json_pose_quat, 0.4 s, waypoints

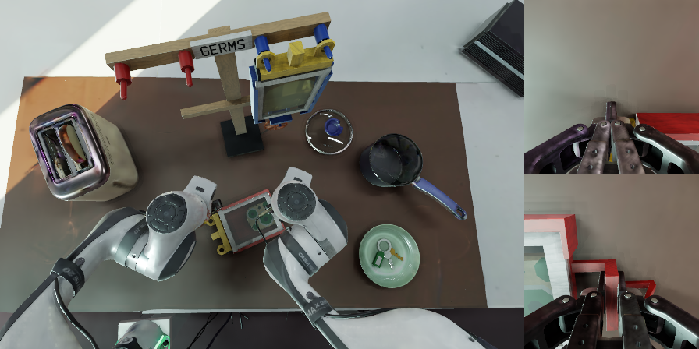R 487 -84 24, 1 -4 -100, 39 -92 4, 12. L 459 171 22, -1 2 -100, 39 -92 -2, 0. Camera 470 4 763, 15 -2 -99, 0 -100 2
{"right": {"position": [0.487, -0.084, 0.024], "rotation": [0.021, 0.980, 0.197, 0.003], "gripper": 0.012}, "left": {"position": [0.459, 0.171, 0.022], "rotation": [0.010, -0.980, -0.197, 0.001], "gripper": 0.000}}

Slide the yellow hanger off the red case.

{"right": {"position": [0.485, -0.086, 0.022], "rotation": [0.022, 0.980, 0.199, 0.001], "gripper": 0.000}, "left": {"position": [0.436, 0.163, 0.022], "rotation": [0.001, -0.980, -0.199, 0.000]}}
